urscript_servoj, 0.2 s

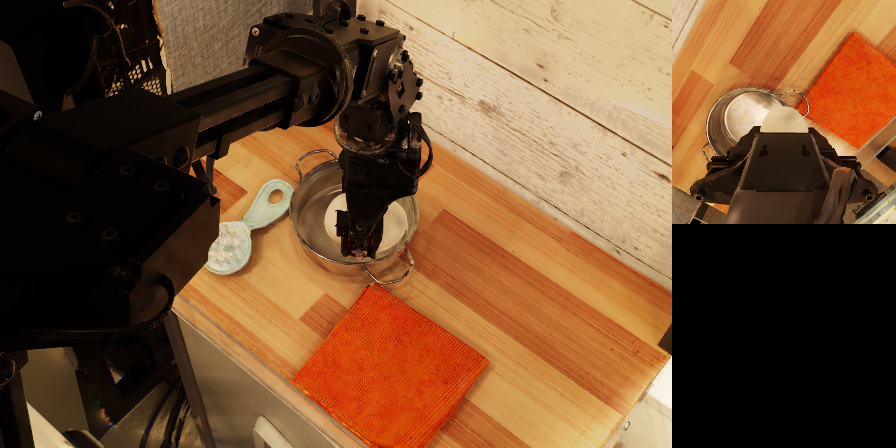R joints 11 15 19 -1 57 65, 313 57 67, 0 0 -100, -81 -59 0, 33. Camera 19 -163 600, 44 36 -83, 63 -77 0
servoj([0.1938, 0.2594, 0.3288, -0.0159, 1.0009, 1.1271])
rq_move(106)

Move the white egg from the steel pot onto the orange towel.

servoj([0.0458, 0.1188, 0.5204, -0.0267, 0.9361, 1.0050])
rq_move(255)
